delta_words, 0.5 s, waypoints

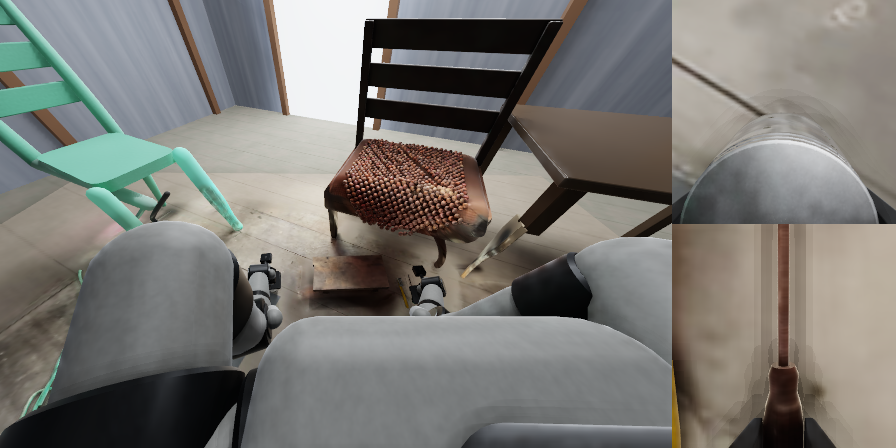R 343 824 373, -3 95 30, 100 1 7, 14. L -275 795 419, -6 92 38, 99 0 14, 53. Base. Camera 762, 0 72 70, 100 0 0

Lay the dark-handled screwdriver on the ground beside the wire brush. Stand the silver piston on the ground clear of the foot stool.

R right 2 tipaway 0 close 14 L left 2 up 2 away 2 tipaway 0 close 41 B500500500
